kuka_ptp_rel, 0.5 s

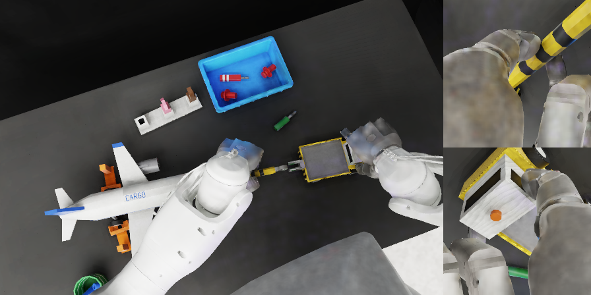R joints 25 -74 32 120 -121 20 -39, 322 -294 63, -2 -21 -98, -99 11 0, 50, tips -48 -69 198, -44 -131 198, -19 -80 96, 0 -82 92, 20 -87 81. L joints 47 -21 22 89 -119 43 -22, 355 -57 55, -30 -8 -95, 91 -33 -26, 12, tips -39 90 191, -38 110 193, -17 78 100, 1 80 93, 21 83 84. Camera 256 60 998, 19 -7 -98, -35 -94 0

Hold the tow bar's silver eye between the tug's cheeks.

R: PTP_REL {A1 -4.50, A2 2.91, A3 5.31, A4 0.25, A5 -1.71, A6 2.92, A7 -0.44}
R: GRIP(3.2)
L: GRIP(4.8)
